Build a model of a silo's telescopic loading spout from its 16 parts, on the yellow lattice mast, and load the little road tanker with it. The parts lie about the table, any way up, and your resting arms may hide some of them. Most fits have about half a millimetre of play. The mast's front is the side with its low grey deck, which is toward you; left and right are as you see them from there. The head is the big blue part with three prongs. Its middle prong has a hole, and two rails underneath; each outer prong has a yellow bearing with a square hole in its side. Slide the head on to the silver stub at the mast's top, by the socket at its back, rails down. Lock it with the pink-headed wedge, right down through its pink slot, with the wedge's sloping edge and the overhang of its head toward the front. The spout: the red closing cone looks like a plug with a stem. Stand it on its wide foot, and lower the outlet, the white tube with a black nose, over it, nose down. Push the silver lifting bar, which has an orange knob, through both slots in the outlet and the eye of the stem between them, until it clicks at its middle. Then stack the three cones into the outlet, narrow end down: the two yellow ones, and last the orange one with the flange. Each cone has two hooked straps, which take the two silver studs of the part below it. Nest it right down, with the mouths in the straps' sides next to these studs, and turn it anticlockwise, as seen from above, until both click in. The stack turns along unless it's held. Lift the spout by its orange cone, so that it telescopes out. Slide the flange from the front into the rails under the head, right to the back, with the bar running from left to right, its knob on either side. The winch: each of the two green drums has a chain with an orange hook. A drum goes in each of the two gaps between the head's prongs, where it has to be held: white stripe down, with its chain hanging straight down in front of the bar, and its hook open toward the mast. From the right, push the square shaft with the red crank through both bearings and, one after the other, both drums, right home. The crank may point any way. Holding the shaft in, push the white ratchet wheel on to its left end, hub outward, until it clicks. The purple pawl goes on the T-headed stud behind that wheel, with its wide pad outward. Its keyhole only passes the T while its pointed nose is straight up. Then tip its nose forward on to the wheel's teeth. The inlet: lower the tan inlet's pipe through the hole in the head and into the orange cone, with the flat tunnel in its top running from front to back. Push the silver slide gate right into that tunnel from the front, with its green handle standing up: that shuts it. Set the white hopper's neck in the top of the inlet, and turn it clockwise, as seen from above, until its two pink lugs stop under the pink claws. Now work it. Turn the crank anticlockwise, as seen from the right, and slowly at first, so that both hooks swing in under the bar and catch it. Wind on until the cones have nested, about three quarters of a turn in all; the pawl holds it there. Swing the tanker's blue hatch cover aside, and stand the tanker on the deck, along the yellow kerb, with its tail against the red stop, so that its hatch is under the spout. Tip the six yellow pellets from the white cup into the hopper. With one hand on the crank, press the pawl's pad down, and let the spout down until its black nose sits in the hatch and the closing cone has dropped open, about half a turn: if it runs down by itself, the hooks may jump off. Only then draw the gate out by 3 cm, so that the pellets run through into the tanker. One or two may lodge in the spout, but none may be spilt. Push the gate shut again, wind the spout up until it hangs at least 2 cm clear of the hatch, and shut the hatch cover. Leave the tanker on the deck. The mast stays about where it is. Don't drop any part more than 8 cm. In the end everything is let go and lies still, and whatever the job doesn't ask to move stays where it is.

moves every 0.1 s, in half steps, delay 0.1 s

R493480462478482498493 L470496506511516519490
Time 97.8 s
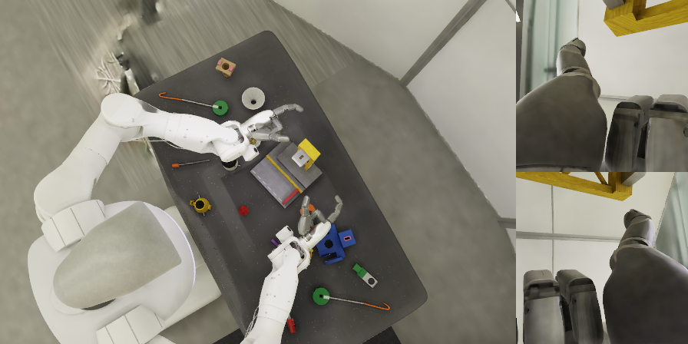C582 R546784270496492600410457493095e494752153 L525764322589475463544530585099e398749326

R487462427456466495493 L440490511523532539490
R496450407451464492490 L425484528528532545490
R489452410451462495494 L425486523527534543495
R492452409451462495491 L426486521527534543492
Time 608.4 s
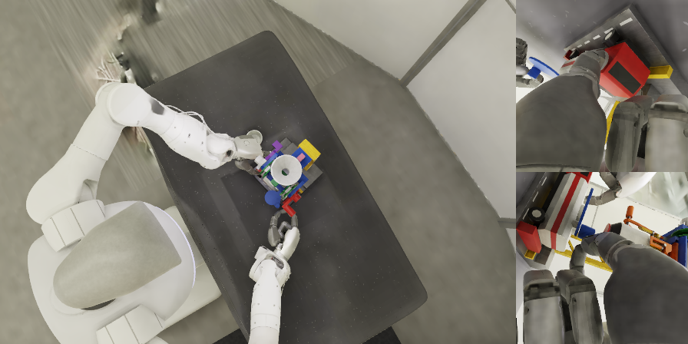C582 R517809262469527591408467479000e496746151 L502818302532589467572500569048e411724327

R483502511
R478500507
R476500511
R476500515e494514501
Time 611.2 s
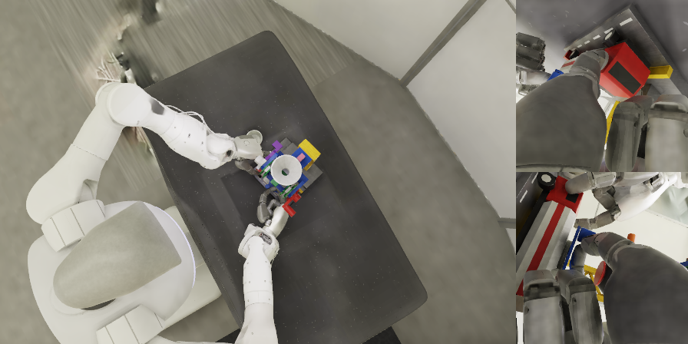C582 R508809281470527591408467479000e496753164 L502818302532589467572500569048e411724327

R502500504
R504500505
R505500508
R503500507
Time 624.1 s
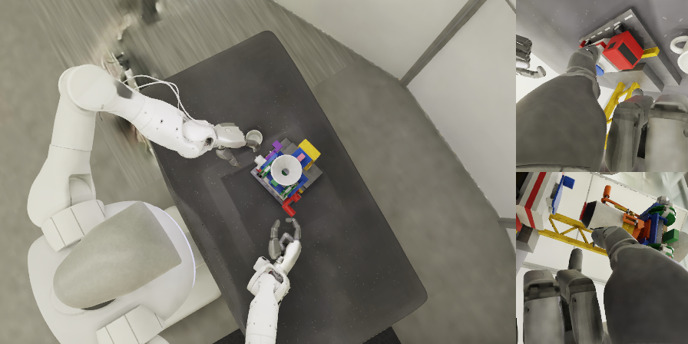C582 R519799253474520594408467481022e491746137 L488801308532589467572500569065e393709331

L494494501
L493494503
L493494503
L494496501
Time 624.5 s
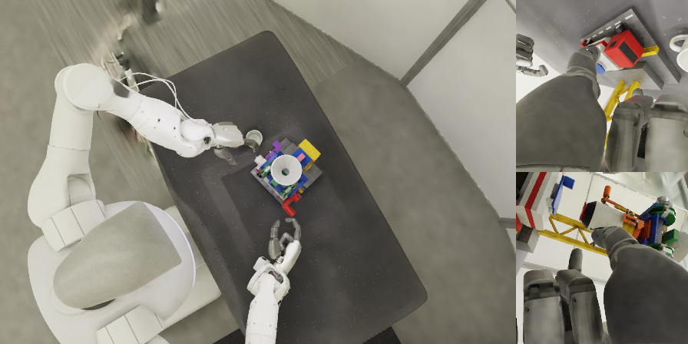C582 R519799253474520594408467481022e491746137 L487800308532589467572500569065e392708332

L494496501
L494496501
L494496501
L494496501
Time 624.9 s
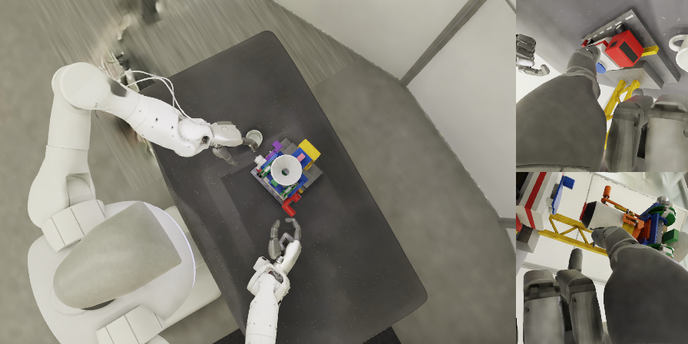C582 R518799253474520594408467481022e491746137 L486799309532589467572500569065e390707332

Re495508497 L493494503
Re495508497 L493494503
L494496501e499488497
L494498501e502488497
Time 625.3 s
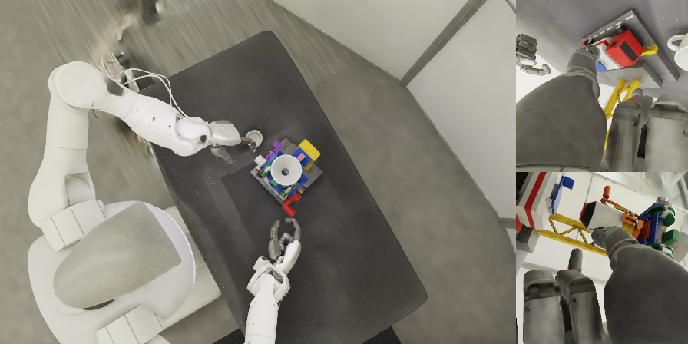C582 R518799253474520594408467481022e490746137 L484798309532589467572500569065e389707332

hold
hold
hold
hold
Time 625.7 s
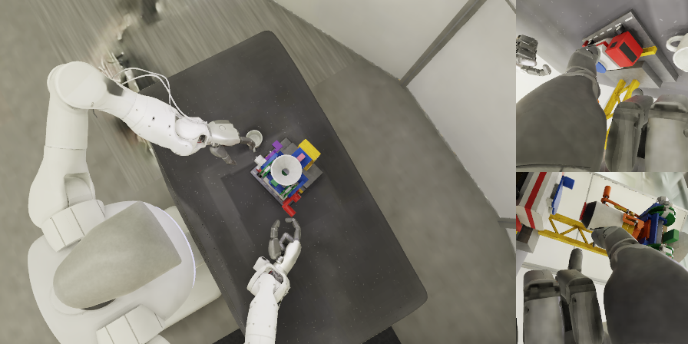C582 R518799253474520594408467481022e490746137 L484798309532589467572500569065e389705331

hold
hold
hold
hold
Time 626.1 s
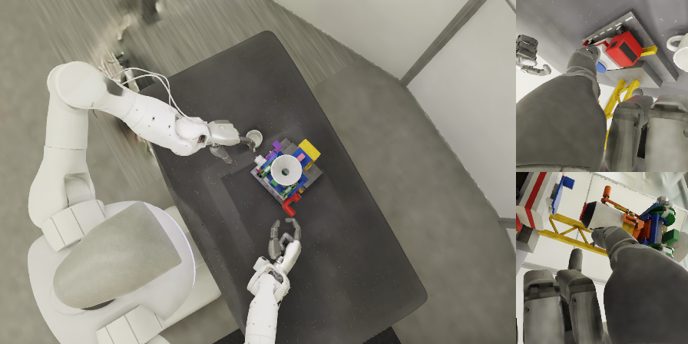C582 R518799253474520594408467481022e490746137 L484798309532589467572500569065e389705331

hold
hold
hold
hold
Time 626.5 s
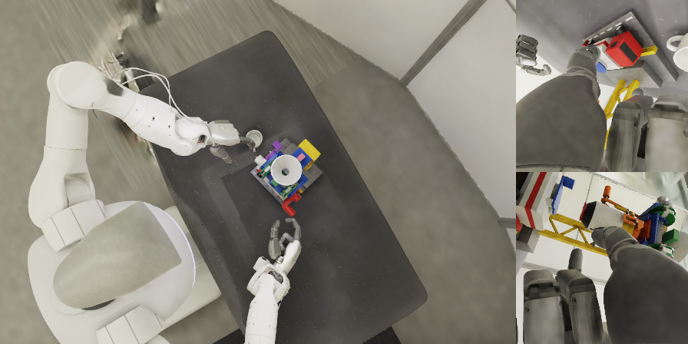C582 R518799253474520594408467481022e490746137 L484798309532589467572500569065e389705331

hold
hold
hold
hold
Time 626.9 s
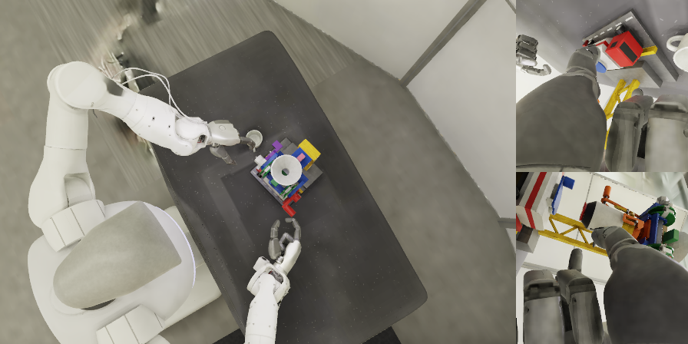C582 R518799253474520594408467481022e490746137 L484798309532589467572500569065e389705331

done
